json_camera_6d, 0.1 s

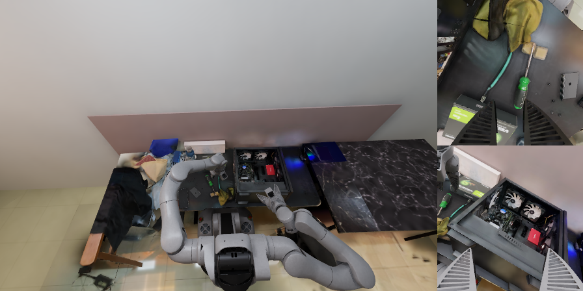R 312 294 1131, -3 -16 99, 86 -51 -6, 119. L -25 244 1415, -11 44 89, -80 50 -34, 46. Camera 1414, -2 -62 -78
{"right": {"position": [0.312, 0.294, 1.131], "rotation": [-0.516, -0.842, -0.155, 0.856, -0.514, -0.056], "gripper": 0.119}, "left": {"position": [-0.025, 0.244, 1.415], "rotation": [0.595, 0.747, -0.298, -0.797, 0.498, -0.342], "gripper": 0.046}}

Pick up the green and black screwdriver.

{"right": {"position": [0.312, 0.294, 1.131], "rotation": [-0.516, -0.842, -0.155, 0.856, -0.514, -0.056], "gripper": 0.119}, "left": {"position": [-0.059, 0.270, 1.458], "rotation": [0.460, 0.847, -0.266, -0.879, 0.393, -0.270], "gripper": 0.048}}
